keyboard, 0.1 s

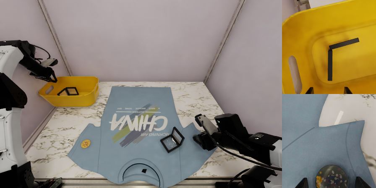R 301 528 300, -26 78 56, 91 0 41, 55. L -546 390 595, 9 91 40, 98 -1 -21, 35. Camera 561, 1 64 77, 100 -1 0

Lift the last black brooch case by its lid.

R> r5 w1
